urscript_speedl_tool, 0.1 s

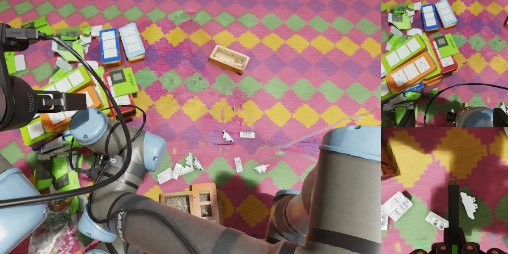R -203 735 190, 0 100 0, -98 0 20, 9. L -252 383 213, -2 87 50, 100 2 1, 87. Camera 874, 0 92 39, 100 0 0

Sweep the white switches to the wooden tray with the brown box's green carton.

speedl(in_tool([0.043, 0.158, 0.004, 0.00, -0.01, -0.94]), a=5) # right
rq_move(255) # right
speedl(in_tool([0.000, 0.000, 0.000, 0.00, 0.00, 0.00]), a=5) # left
rq_move(1) # left
